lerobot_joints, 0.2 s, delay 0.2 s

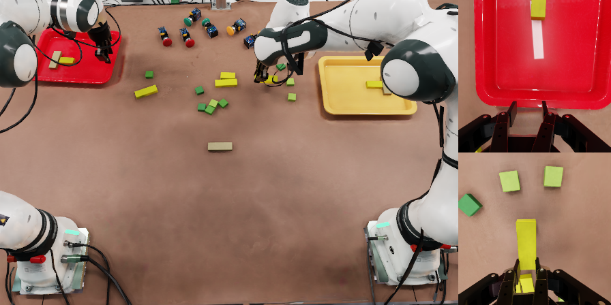R joints 31 34 2 -104 17 147 115, 552 -123 60, 0 22 -97, -100 8 2, 27. L joints -20 36 12 -98 -2 134 -96, 663 434 63, 2 8 -100, 100 -6 2, 44. Camera -179 -14 1016, 41 0 -91, -2 -100 -1
{"right_j1.pos": 30.9, "right_j2.pos": 33.9, "right_j3.pos": 2.4, "right_j4.pos": -104.5, "right_j5.pos": 17.4, "right_j6.pos": 146.7, "right_j7.pos": 114.6, "right_grip.pos": 31, "left_j1.pos": -20.0, "left_j2.pos": 35.7, "left_j3.pos": 11.5, "left_j4.pos": -98.3, "left_j5.pos": -2.1, "left_j6.pos": 134.4, "left_j7.pos": -95.6, "left_grip.pos": 50}

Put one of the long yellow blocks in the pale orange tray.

{"right_j1.pos": 24.6, "right_j2.pos": 25.7, "right_j3.pos": 3.2, "right_j4.pos": -117.2, "right_j5.pos": 20.7, "right_j6.pos": 150.4, "right_j7.pos": 104.6, "right_grip.pos": 0, "left_j1.pos": -20.3, "left_j2.pos": 31.2, "left_j3.pos": 6.3, "left_j4.pos": -104.0, "left_j5.pos": -9.5, "left_j6.pos": 136.8, "left_j7.pos": -95.9, "left_grip.pos": 50}
